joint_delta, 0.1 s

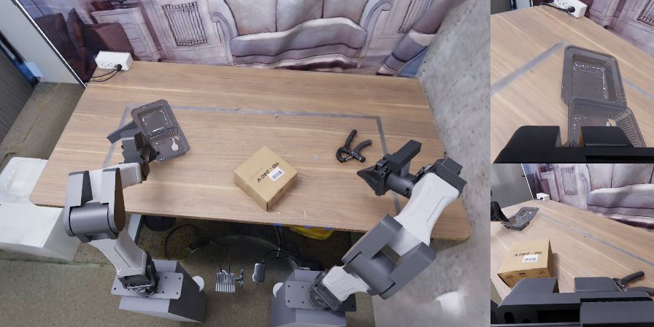R joints -43 89 74 -67 -67 -80, 303 -343 195, 68 63 -38, 68 -73 -1, 0. L joints 11 100 46 21 -7 -24, 434 335 43, 79 28 -54, 48 -83 28, 1. Camera -108 -33 904, 51 2 -86, 6 -100 1

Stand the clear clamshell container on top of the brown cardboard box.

L500495503493498501499
